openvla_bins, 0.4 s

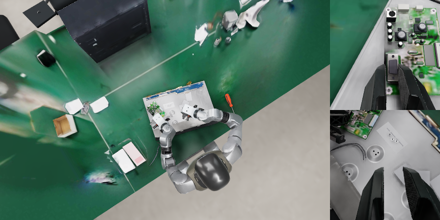R 106 4 1250, -64 -19 74, 37 -92 9, 20. L -55 46 1313, -47 -43 78, 75 -66 9, 12. Camera 1338, 0 -10 -100

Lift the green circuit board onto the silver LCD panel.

128 128 128 128 128 128 62 128 128 128 128 127 127 82
